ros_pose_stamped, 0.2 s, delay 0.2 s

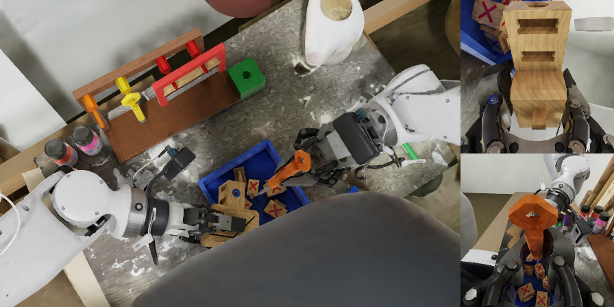R 285 -117 197, -10 99 4, 99 10 -1, 15. L 250 -23 97, -45 -80 -39, -1 -43 90, 52. Camera 181 7 1022, 19 -8 -98, -38 -92 0
right_pose: {position: {x: 0.2849, y: -0.1175, z: 0.1968}, orientation: {x: -0.466, y: -0.511, z: -0.482, w: 0.538}}
right_gripper: {position: 0.0146}
left_pose: {position: {x: 0.2503, y: -0.0228, z: 0.0967}, orientation: {x: 0.824, y: -0.128, z: -0.194, w: 0.517}}
left_gripper: {position: 0.0521}

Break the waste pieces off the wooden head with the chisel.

right_gripper: {position: 0.0000}
left_pose: {position: {x: 0.2504, y: 0.0053, z: 0.1107}, orientation: {x: 0.860, y: -0.241, z: -0.157, w: 0.422}}
left_gripper: {position: 0.0110}
